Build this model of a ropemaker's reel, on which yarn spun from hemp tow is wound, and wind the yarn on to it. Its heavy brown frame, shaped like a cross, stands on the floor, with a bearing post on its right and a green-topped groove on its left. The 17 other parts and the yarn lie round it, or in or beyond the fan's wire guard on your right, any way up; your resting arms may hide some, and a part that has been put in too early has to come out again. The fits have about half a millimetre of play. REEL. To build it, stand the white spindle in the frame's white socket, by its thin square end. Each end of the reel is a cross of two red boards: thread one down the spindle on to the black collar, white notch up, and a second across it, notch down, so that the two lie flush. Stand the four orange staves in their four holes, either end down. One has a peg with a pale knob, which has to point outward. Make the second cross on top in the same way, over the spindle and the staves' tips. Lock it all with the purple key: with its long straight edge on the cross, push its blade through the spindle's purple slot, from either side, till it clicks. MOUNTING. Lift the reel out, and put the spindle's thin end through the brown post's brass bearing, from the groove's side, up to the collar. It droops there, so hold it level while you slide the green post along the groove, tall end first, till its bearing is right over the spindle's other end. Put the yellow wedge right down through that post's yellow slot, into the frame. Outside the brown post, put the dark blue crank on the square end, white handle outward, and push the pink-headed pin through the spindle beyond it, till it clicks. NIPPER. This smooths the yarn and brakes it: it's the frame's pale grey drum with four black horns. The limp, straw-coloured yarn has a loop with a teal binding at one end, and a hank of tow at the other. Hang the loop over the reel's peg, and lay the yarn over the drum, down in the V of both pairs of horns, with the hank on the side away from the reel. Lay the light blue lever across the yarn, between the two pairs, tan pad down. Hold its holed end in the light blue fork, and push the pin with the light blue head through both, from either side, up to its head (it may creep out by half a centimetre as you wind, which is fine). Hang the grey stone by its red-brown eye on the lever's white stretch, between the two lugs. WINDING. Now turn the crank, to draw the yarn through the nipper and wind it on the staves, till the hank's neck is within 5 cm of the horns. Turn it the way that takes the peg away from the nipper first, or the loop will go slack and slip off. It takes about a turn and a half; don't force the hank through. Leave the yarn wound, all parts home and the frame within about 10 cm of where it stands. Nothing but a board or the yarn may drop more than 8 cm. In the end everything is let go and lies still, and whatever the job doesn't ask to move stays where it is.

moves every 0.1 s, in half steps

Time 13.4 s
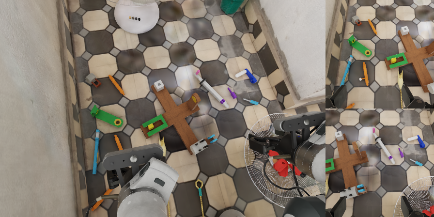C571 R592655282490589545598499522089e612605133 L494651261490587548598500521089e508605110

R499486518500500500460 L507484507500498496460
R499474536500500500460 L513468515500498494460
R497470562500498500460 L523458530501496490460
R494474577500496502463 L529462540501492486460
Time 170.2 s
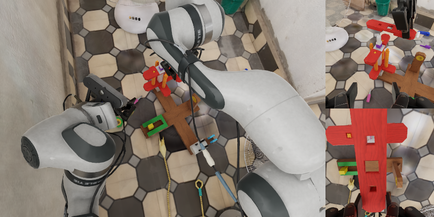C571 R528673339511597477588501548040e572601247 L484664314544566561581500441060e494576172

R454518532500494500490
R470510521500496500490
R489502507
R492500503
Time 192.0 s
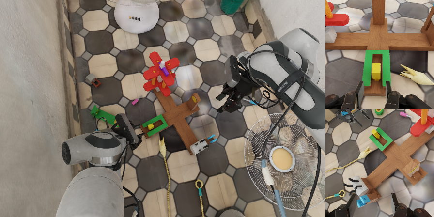C571 R570684312458586472512536592060e597580219 L495724296561571535551499414039e486584205

R537504465501484516500
R526502474501490512500
R509500487500494506500
R500500496
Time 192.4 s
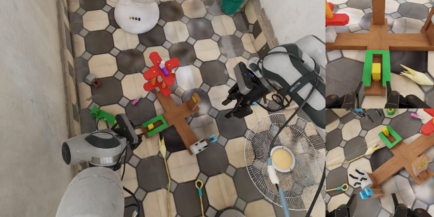C571 R575684308455584469504536593060e598580218 L496724296561571535551499414039e486584205

R496498498
R496498498
hold
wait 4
L515516509
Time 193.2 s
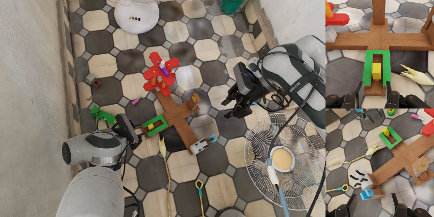C571 R575684307454584469503536593060e598580218 L496724296561571535551500414039e486585206

L530530518
L542544525502500502500
L544544527
L532534522
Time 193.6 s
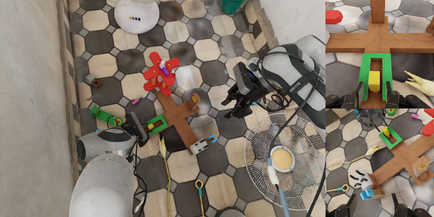C571 R575684307454584469504536593060e598580218 L504733300560571536550501414039e487588213

L521526516
L507510507
hold
L500498500500502500460
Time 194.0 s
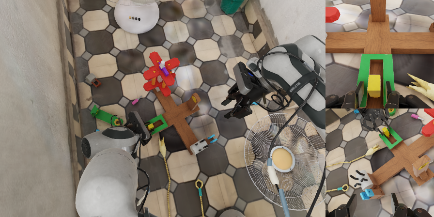C571 R575684307454584469504536593060e598580218 L506735302560571536551501414038e487590217

L500498500500502500460
L500498500500500500463
L500498498500500500472
L502498498500500500481
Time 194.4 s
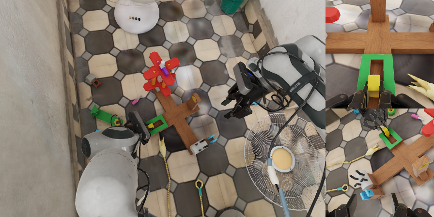C571 R575684307454584469504536593060e598580218 L506735302560571536550501414019e487590216

L502498498500500500481
L502500498500500500481
hold
L502478498
L502456498
L500432498
L498428498
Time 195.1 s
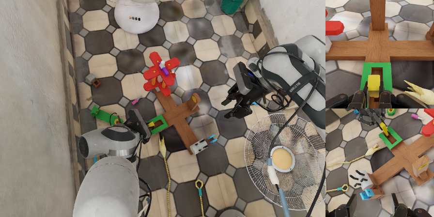C571 R575684307454584469504536593060e598580218 L506725302560571536550501414019e489586209

L503438492496504500490
L511446485492506501490
L520458472488510503490
L525462466486514503490
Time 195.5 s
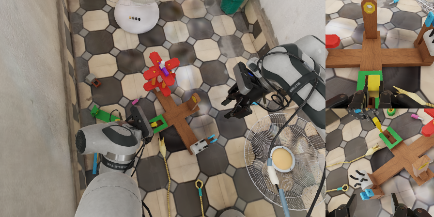C571 R575684307454584469504536593060e598580218 L510714297562573528545496411019e491581199

L530476453480516506490
L528482452479518508490
L528490446479520510490
L526492444479520512490
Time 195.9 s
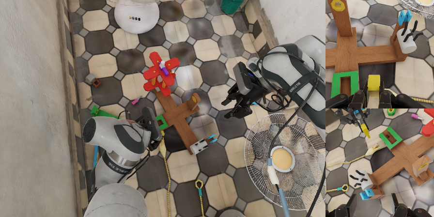C571 R575684307454584469504536593060e598580218 L516711286560579508533485407019e492579193

L521498438477520514490
L519498436477520516490
L513502435477520518490
L509504435478522522490
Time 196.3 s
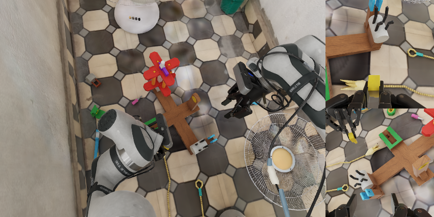C571 R575684307454584469504536593060e598580218 L521711272550585485521472406019e494578189

L503506436478522524490
L497506438480522526490
L489506441484522527490
L485506443486522529490
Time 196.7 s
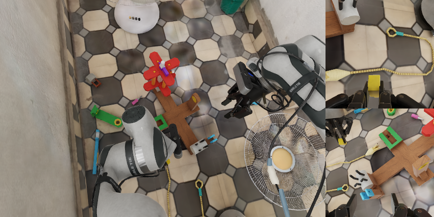C571 R575684307454584469504536593060e598580218 L520713258529589466511462408019e496578187

L482506449488522531490
L478508454488522531490
L473510462493522533490
L471508466497524532490
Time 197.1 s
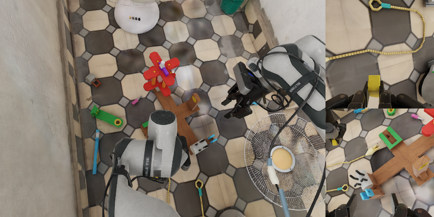C571 R575684307454584469504536593060e598580218 L515715248502590457505457410019e498577185

L468508475501524534490
L468506480503522534490
L469508490507524532490
L469508494508524529490
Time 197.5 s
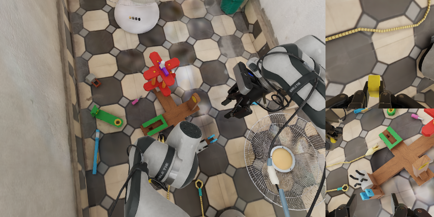C571 R575684307454584469504536593060e598580218 L509716243473588461498459409019e500577183

L472510502512524529490
L475512508514524529490
L479514518518524525490
L484514521520526522490
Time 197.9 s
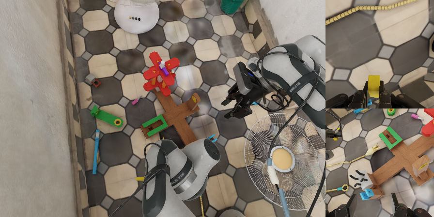C571 R575684307454584469504536593060e598580218 L504718245450584478489468406018e502577182

L488516525520526518490
L494518527522526518490
L501522532523524514490
L505524534523526512490
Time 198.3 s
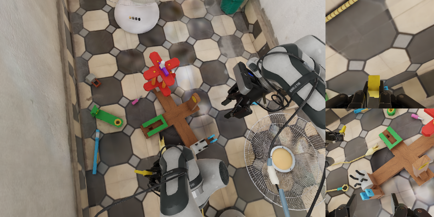C571 R575684307454584469504536593060e598580218 L502722250437578501474480406018e504578184

L511528535523526508490
L515532537523524506490
L521542532520522504490
L523548532520522502490
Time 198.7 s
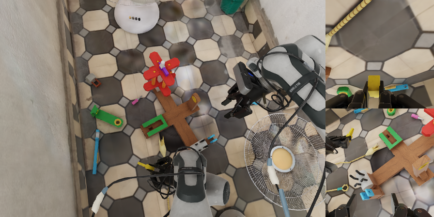C571 R575684307454584469504536593060e598580218 L505729256436573524458493409018e506580192

L522556526516518501490
L518558521512512499490
L511548515506506500490
L507536511
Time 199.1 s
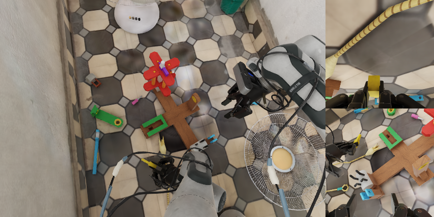C571 R575684307454584469504536593060e598580218 L508739259438571534451499413018e508585205

L504516506
L504504506
L504498506
L504500504
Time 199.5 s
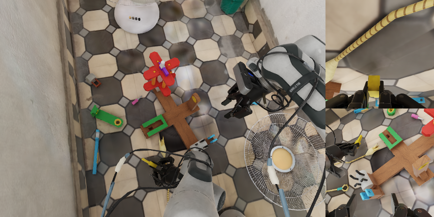C571 R575684307454584469504536593060e598580218 L508740259438571534451499413018e508586207

hold
hold
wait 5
L500512502502502500490
L502524502
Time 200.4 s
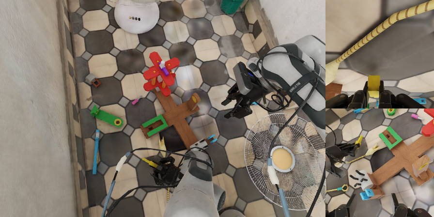C571 R575684307454584469504536593060e598580218 L508742259438571535450500413018e508586208

L500528504
L500522506502502500490
L500510506
L500508500
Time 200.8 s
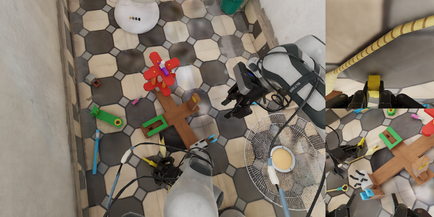C571 R575684307454584469504536593060e598580218 L509746260439570536449500414018e509589213

hold
hold
hold
hold
hold
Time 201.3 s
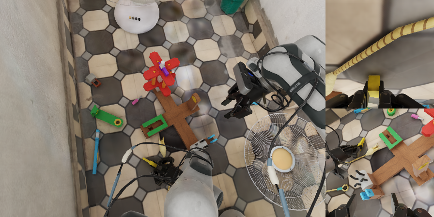C571 R575684307454584469504536593060e598580218 L508746260439570536449501414018e509590213

L500500500500500500514
L500500500500500500510
L500500498500500500510
L502498498
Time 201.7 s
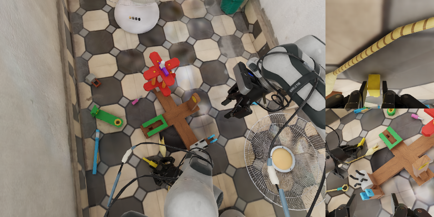C571 R575684307454584469504536593060e598580218 L509746260439570536449501414028e509589213

R496500506494512500476 L513484491
R495500514488522499476 L527470484
R492502527482534501478 L533448481506494498537
R487502535476542502488 L529438482510488497537
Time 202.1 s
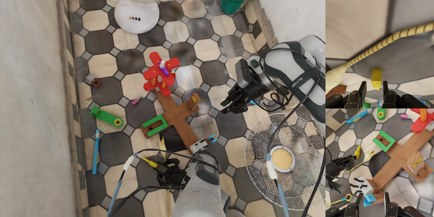C571 R573684311448581471522545586036e599581221 L514739257439570537452504412035e510586206

R487502535472544502500 L507442493517478493535
R487500535472542500500 L490452505525470490526
R487502537470542502500 L477462516527468490517
R489504537470540502500 L477464516527468490508
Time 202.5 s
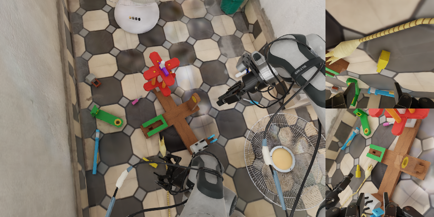C571 R570685318438574473547562563035e600584228 L512730259436568536473524407066e508581196

R491506537468538503500 L478464520527470488500
R489506537468538503500 L476464522527470488500
R487506535468536505500 L472470522527470488500
R489508535468536505500 L472474522527470488500
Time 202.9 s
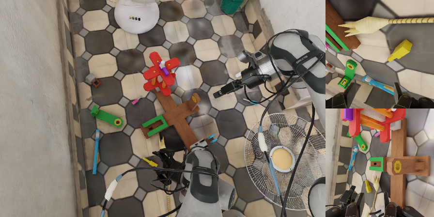C571 R568687325429566476559574531035e601588236 L507723264434566536497545411065e506580191

R489508537466534503500 L472476526529472490500
R487510537464532503500 L470476528529472490500
R487510537464530505500 L468480531529472490500
R487514537466530505500 L466482531529472490500
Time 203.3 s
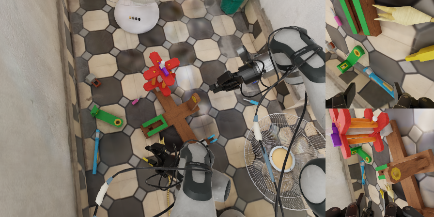C571 R566689333422558478560580496035e603593243 L501718270432564535520563425065e505579190

R487512537464528505500 L466484531531472489500
R483512535464526505500 L468488531531472489500
R483516535464524505500 L467490533531474489500
R483516535462524503500 L467492535531474489500
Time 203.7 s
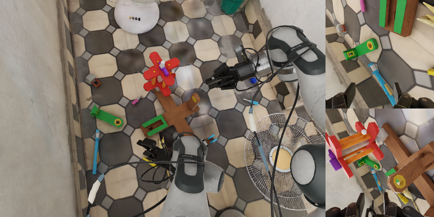C571 R562692340416550480554576463035e604599251 L494715277429561536540576449065e503579192

R479514534462522505500 L467496533531474489500
R477514534464522505500 L467496533531472489500
R475518532464520505500 L467498533531474489500
R475518532464520505500 L467500535531474489500
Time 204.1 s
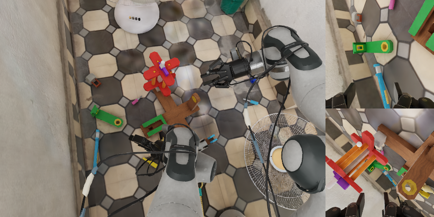C571 R557696346411542482543563436035e604606257 L487714284427559535554581478065e502580196

R471518532462518505500 L467504535531474489500
R470518530462518505500 L465506535531474489500
R466516531464516505500 L467506535533476489500
R466516531466514507500 L467506533533476489500
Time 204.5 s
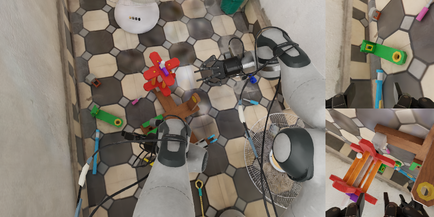C571 R551699352407534484531544416035e604614262 L480715291425556535562578509065e500582202

R462518529464512507500 L469510533533476489500
R462520529464512507500 L467512533533476489500
R458520527466512505500 L467516533533476491500
R456518528466510505500 L469516533533476491500
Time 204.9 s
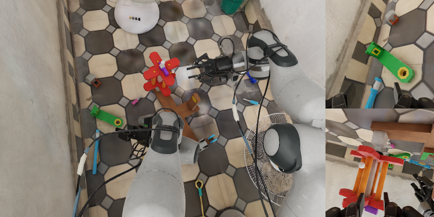C571 R543703357404525485520521404035e603622267 L473718297423553535563566540065e498586209

R452518528466510505500 L471520532533476489500
R452520528466508505500 L470522530533476489500
R462516521474506504500 L470524528535478489500
R469510517482504503500 L472526530535478491500
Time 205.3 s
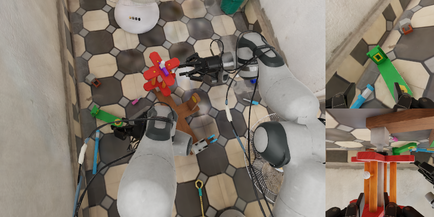C571 R534706362403518486514501401035e601630270 L467722303421551534559547566065e497590217

R487504509492502501500 L474530526535478491500
R494504502 L474530526535478489500
L478534524535480489500
L478536522535478489500
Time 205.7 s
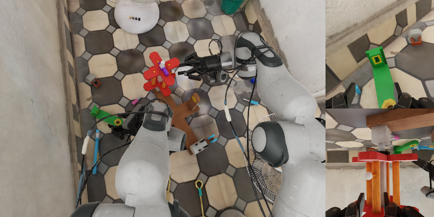C571 R533706363403518487514499401035e601631271 L461729308419548534549522584065e496596224

L482538520533478491500
L485540517533480491500
L491528513526486494500
L495518508516492497500
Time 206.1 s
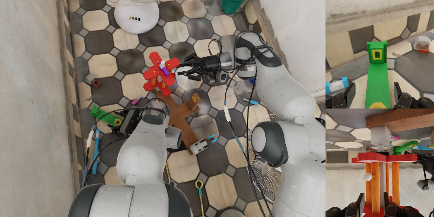C571 R533707362403518486514499401035e601631271 L459736311417545533538501592065e495602231

L498504504508496497500
hold
hold
hold
R480502496500500502500 L481508508
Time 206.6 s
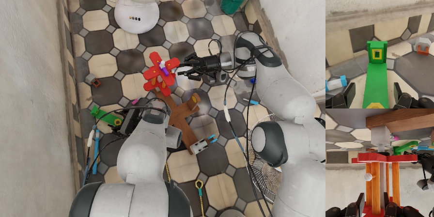C571 R533707362403518486514499401035e600631271 L458737311417545534537499593065e495603232

R459504491500500504500 L463516517
R439508491500502506500 L446528524
R437510491502504506500 L446532526
R451506494 L460526521
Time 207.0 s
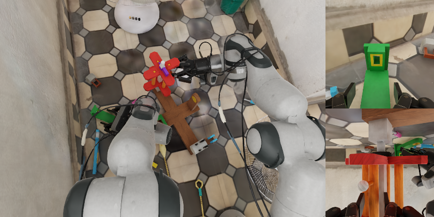C571 R521709360402515486514500401035e597631271 L448741315417545533537499593065e491607235

R465504495 L473518516
R486498499 L489508509
L498502502
R502498500500500500465 L500500500500500500460
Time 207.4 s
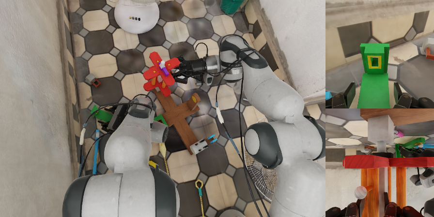C571 R518709360402515487514500401034e595631271 L445743317417545533537499593064e490609236

R500498500500500500465 L500500500500500500460
R500498498500500500468 L500500500500500500460
R500500498500500500477 L500500500500500500460e488502501
R500500500500500500482 L500500500500500500460e488502501
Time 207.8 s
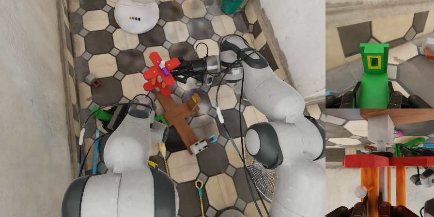C571 R518709360402515487513500401018e596631271 L445743317417545534537499593045e490609236

R500500500500500500482 L498500500498500500460
R500500500500500500482 L500500500498500500460
hold
hold
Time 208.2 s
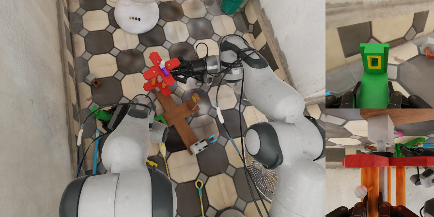C571 R518709360402515487513500401018e596631271 L445743317417545533537499593045e489609236

hold
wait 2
R500484500 L500478500
R500470500 L500458500
R500454500 L504432498505498486490
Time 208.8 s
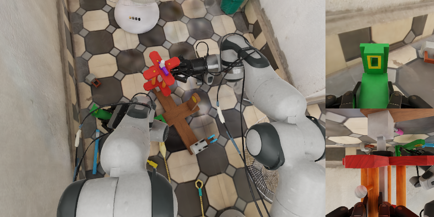C571 R518706360402516487513500401018e596629270 L446738317418547533537498593045e488605233

R500446500 L509428493510498471490
R500446500 L511430487511496459490
R502448498 L515438483511494457490
R502448494503498488490 L527446482510492455490
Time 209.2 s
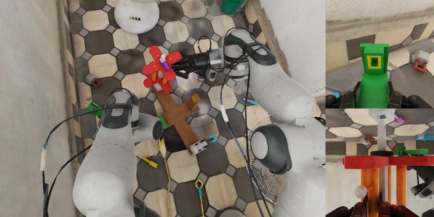C571 R518697360402517487514501401018e595622267 L449725315433566535529480593045e485592218

R501446488506494473490 L531446481509492457490
R499440482507492461490 L536450477506490455490
R494440476507492461490 L540454475506490455490
R500452470509492459490 L546464470506490455490
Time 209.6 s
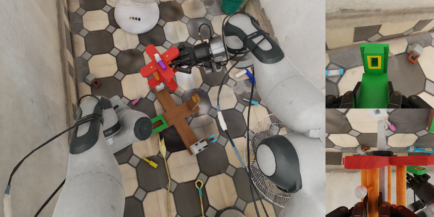C571 R518686356411543483520502402018e591609259 L457715311455582535513467593045e485584204

R501454466507490459490 L550470468505488457490
R501454460507488459490 L553480466502488456490
R501458458507488461490 L554484470503488458490
R502478474504496478490 L532490477502494474490
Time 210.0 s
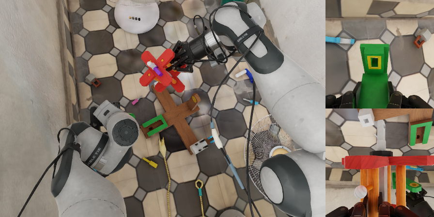C571 R518677348429567479528501404018e586599249 L467711305478591535495463593045e487580195

R500482470502494478490 L529498482500494478490
R505494482501496486490 L527500490501494482490
R499478466502492474490 L531502483500496478490
R498480478503496486490 L523498484502494480490
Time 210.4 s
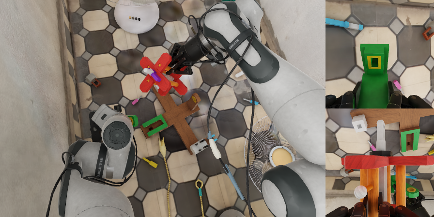C571 R518676343440577478533498405018e584595244 L473712302490594534485465592045e490579193

R503490464502492476490 L529504484500492474490
R500496480501496486490 L527508486500494478490
R501494464502492474490 L533512485500494474490
R498488478503496486490 L527510488500492480490
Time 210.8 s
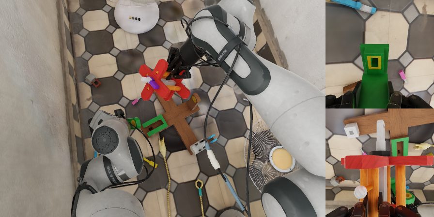C571 R518675337453585476537494407018e581592240 L479714299505594533474469591045e492579192

R503498464502492474490 L533522483498492470490
R502506456501488468490 L539532483497488462490
R501520444501484458490 L541546483496486452490
R496518446501486460490 L533548487494486456490
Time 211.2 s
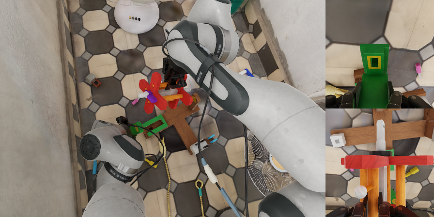C571 R518678327478594473543485411018e577591236 L487722294528591531458483589045e489581197

R508530455501486460490 L521548492493488458490
R507536463499484460490 L516548497493490460490
R501542468497484460490 L512536497496492470490
R502544476497486460490 L506524500496494480490
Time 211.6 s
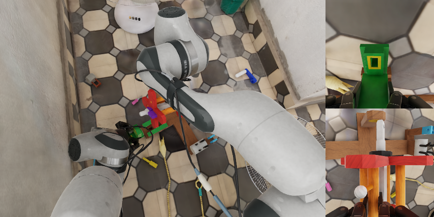C571 R519688318510595471547470417018e570594237 L490732293548583529449499586045e481585206

R503542484497486462490 L504504502499498492490
R503540486497486464490
R502528494496490472490
R502518498499494482490
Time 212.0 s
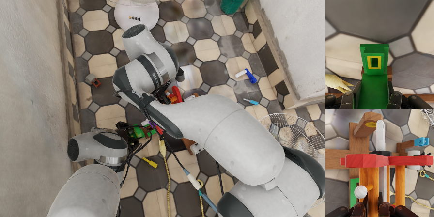C571 R519697315533590471547458422018e561601241 L491732293550582529449500586045e480586207

R504498502499500492490
R504492502
R502490500
R502494500
